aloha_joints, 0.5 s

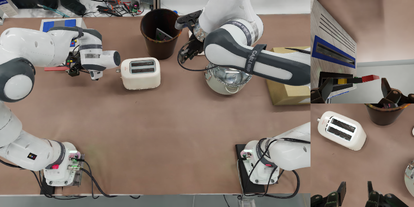R joints 27 -14 17 -121 10 120 11, 363 -120 381, 6 20 -98, 52 -85 -14, 41. L joints -25 18 -6 -130 63 102 31, 481 504 162, 20 87 -45, -97 23 1, 83. Camera -94 17 1061, 35 0 -94, -1 -100 -1
[-0.433, 0.312, -0.107, -2.264, 1.104, 1.780, 0.546, 0.98, 0.471, -0.237, 0.298, -2.112, 0.179, 2.093, 0.189, 0.48]

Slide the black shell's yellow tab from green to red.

[-0.435, 0.321, -0.106, -2.256, 1.105, 1.782, 0.542, 0.50, 0.471, -0.237, 0.298, -2.112, 0.179, 2.093, 0.189, 0.47]
